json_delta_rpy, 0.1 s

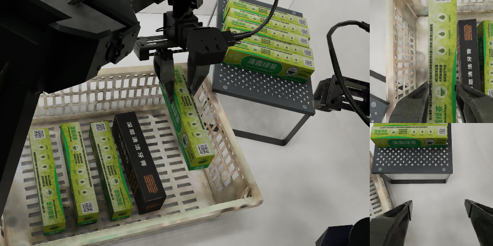R 221 -245 268, 59 -16 -79, -26 -97 0, 69. L 303 -13 186, -39 -13 -91, -14 99 -9, 26. Camera -118 201 713, 54 -31 -78, -18 -95 26

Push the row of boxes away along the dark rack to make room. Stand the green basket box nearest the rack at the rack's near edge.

{"right": {"rotation": {"roll": -0.1, "pitch": -0.1, "yaw": 0.2}}, "left": {"position": {"x": 1.5, "y": -3.5, "z": 5.9}, "rotation": {"roll": 0.1, "pitch": 0.0, "yaw": 2.1}, "grip": 0.00}}
